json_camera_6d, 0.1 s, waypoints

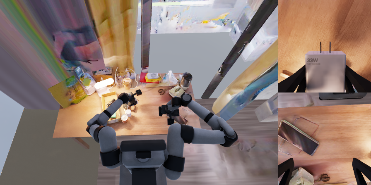R 204 160 1190, 2 53 85, -100 0 2, 89. L -43 76 1411, 37 32 87, 42 78 -46, 52. Camera 1344, -2 -51 -86
{"right": {"position": [0.204, 0.160, 1.190], "rotation": [-0.011, 0.851, -0.525, -1.000, 0.001, 0.024], "gripper": 0.089}, "left": {"position": [-0.043, 0.076, 1.411], "rotation": [0.828, -0.540, -0.149, 0.425, 0.779, -0.462], "gripper": 0.052}}

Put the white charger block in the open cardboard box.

{"right": {"position": [0.204, 0.160, 1.190], "rotation": [-0.011, 0.851, -0.525, -1.000, 0.001, 0.024], "gripper": 0.089}, "left": {"position": [-0.106, 0.066, 1.393], "rotation": [0.842, -0.528, -0.112, 0.423, 0.775, -0.470], "gripper": 0.034}}
